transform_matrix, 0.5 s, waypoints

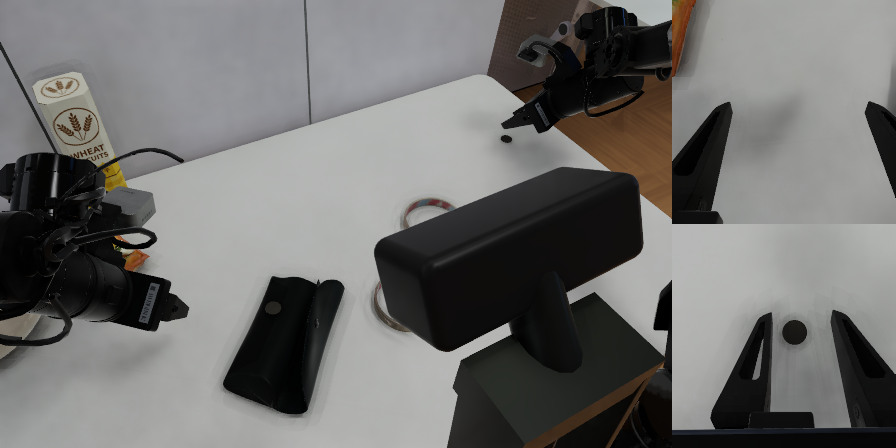R 466 -483 46, 65 22 -73, 34 -94 1, 38. L 353 145 84, 35 -31 -88, -67 -74 0, 85. Camera -25 105 565, 60 -31 -74, -46 -89 0
right matrix: 0.682 0.335 0.650 0.466 0.251 -0.942 0.223 -0.483 0.687 0.011 -0.727 0.046; gripper: 0.038
left matrix: 0.653 -0.673 0.347 0.353 -0.595 -0.740 -0.314 0.145 0.468 -0.001 -0.883 0.084; gripper: 0.085

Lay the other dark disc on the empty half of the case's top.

right matrix: 0.683 0.335 0.649 0.461 0.247 -0.942 0.226 -0.481 0.687 0.006 -0.726 0.007
left matrix: 0.652 -0.674 0.347 0.353 -0.596 -0.738 -0.316 0.145 0.469 -0.001 -0.883 0.084
